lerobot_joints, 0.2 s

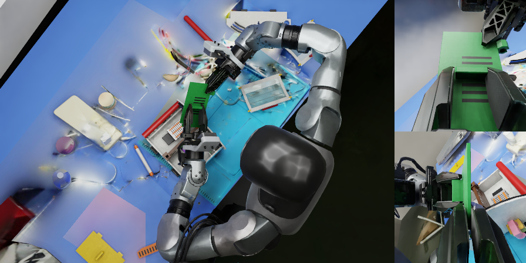R joints -52 -80 50 3 97 28 59, 268 -107 186, 17 96 -23, 64 -29 -71, 3. L joints -63 53 -89 -12 -24 -26 30, 267 -52 176, 51 -85 14, -72 -51 -47, 28. Camera 130 154 1206, 10 -15 -98, -84 -55 0
{"right_j1.pos": -52.5, "right_j2.pos": -79.5, "right_j3.pos": 49.6, "right_j4.pos": 3.5, "right_j5.pos": 97.2, "right_j6.pos": 27.7, "right_j7.pos": 59.1, "right_grip.pos": 4, "left_j1.pos": -63.0, "left_j2.pos": 52.6, "left_j3.pos": -88.8, "left_j4.pos": -12.0, "left_j5.pos": -23.6, "left_j6.pos": -25.5, "left_j7.pos": 29.6, "left_grip.pos": 34}

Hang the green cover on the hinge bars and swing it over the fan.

{"right_j1.pos": -52.5, "right_j2.pos": -79.4, "right_j3.pos": 49.6, "right_j4.pos": 3.6, "right_j5.pos": 97.1, "right_j6.pos": 27.6, "right_j7.pos": 59.3, "right_grip.pos": 0, "left_j1.pos": -63.0, "left_j2.pos": 52.6, "left_j3.pos": -88.8, "left_j4.pos": -12.0, "left_j5.pos": -23.6, "left_j6.pos": -25.5, "left_j7.pos": 29.6, "left_grip.pos": 0}
